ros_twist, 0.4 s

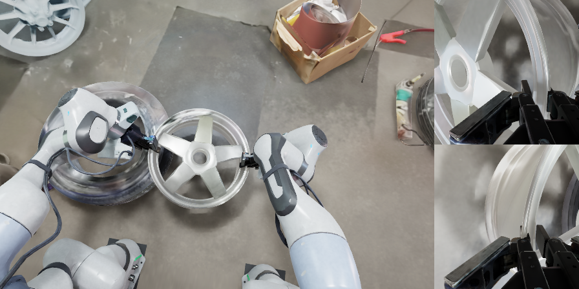R 424 -136 225, -13 51 -85, -2 85 52, 16. L 413 197 286, -8 -49 -87, -1 87 -49, 18. Camera 188 -71 1161, 31 5 -95, 17 -99 0

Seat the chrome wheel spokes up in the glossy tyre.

right_twist: {linear: {x: 0.011, y: 0.009, z: 0.073}, angular: {x: 0.04, y: -0.07, z: -0.02}}
right_gripper: {position: 0.000}
left_twist: {linear: {x: 0.007, y: -0.002, z: 0.044}, angular: {x: -0.06, y: -0.05, z: 0.04}}
left_gripper: {position: 0.000}
